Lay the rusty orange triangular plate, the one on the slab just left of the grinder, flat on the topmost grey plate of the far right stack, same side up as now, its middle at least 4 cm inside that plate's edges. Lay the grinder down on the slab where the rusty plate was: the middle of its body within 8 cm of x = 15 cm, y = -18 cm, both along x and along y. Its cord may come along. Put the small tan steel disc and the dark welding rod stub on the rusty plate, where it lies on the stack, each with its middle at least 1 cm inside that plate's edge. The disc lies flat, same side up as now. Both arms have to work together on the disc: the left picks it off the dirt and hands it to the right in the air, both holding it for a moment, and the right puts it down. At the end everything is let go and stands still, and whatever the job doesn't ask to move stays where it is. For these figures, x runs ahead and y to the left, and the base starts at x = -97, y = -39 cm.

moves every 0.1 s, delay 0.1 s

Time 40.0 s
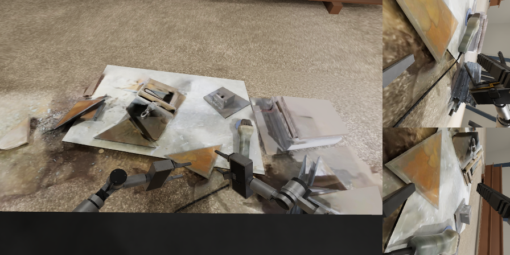C554 R530692342445549568484414549091e625633244 L498705337580547537542412520092e412637248 E500554

L522510515501506499500
R501501500 L516507512501504499500
L511503509500502499500
L506502504
L502499502
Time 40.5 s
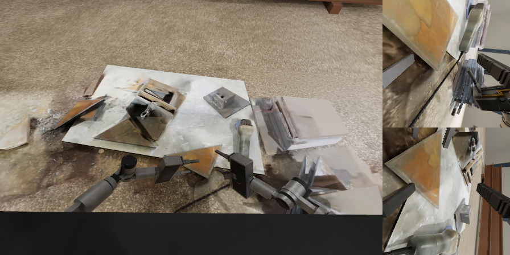C554 R530692342445549568485414549091e625633244 L505709341583545532542411517092e418634262 E500554

hold
hold
L500502500
L501503500
L502503501
L502503501
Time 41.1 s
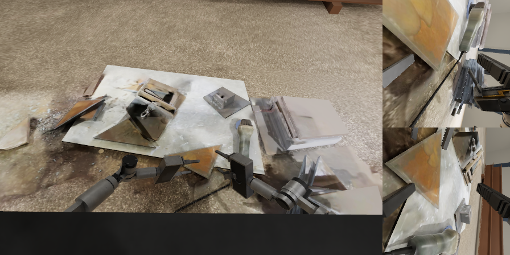C554 R530692342445549568485414549091e625633244 L506710341583545532542411517092e419633263 E500554

L502503501
L502503501
L501503501
L501504501
L501503501
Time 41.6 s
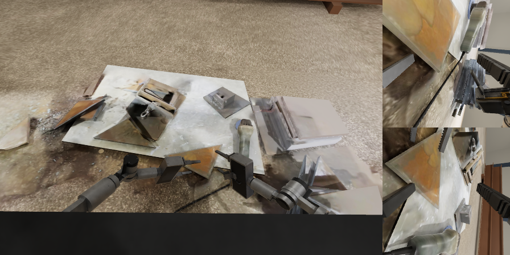C554 R530692342445549568485414549091e625633244 L506712342583546532542411517092e420632266 E500554

L501503500
L501504500
L501502501
L500502501
L500503500
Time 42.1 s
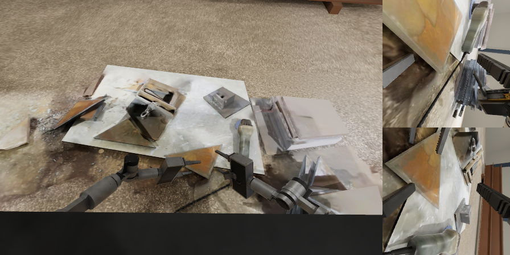C554 R530692342445549568485414549091e625633244 L506713342583546532542411517092e422631268 E500554

L500502500
L500503500
L500500500
L500500500
L499502499
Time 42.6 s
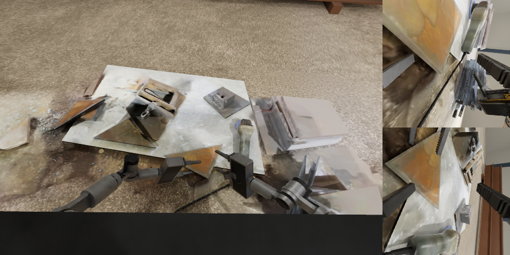C554 R530692342445549568485414549091e626633244 L507713342584545532542411516092e422630269 E500554

hold
hold
Re503498503
L499500500
L498498501
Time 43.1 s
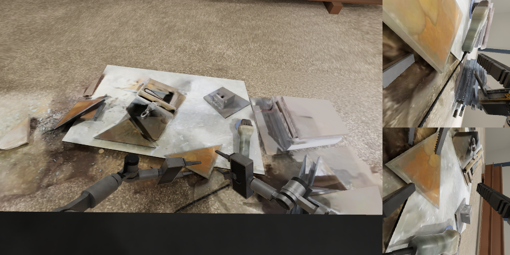C554 R530692342445548568485414549091e626633245 L507713342584545532542411516092e422630269 E500554

L500498502
L503500501
L506500502
L506500503
L505498504
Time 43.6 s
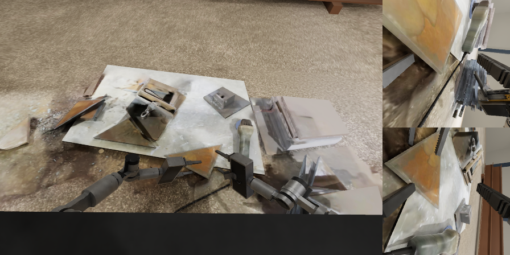C554 R530692342445549568485414549091e626633245 L508713343583545532542411517092e423630270 E500554

L505498504
L503498503
L502495504
L502493504
L502492504
